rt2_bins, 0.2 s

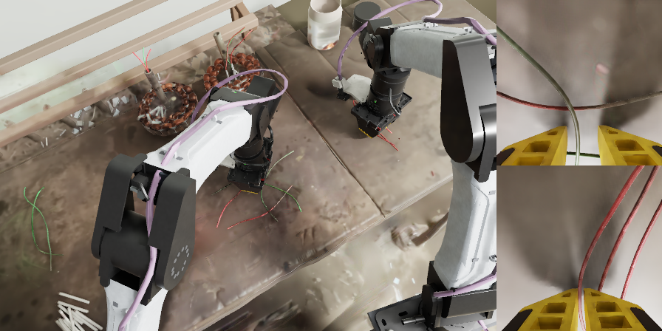R 366 -312 14, -2 1 -100, 40 -92 -1, 4. L 346 -42 7, 1 -1 -100, 84 -54 1, 21. Camera 1 3 714, 47 -5 -88, -30 -95 -10

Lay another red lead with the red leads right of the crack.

0 128 128 135 126 128 126 217 128 128 127 128 128 129 229
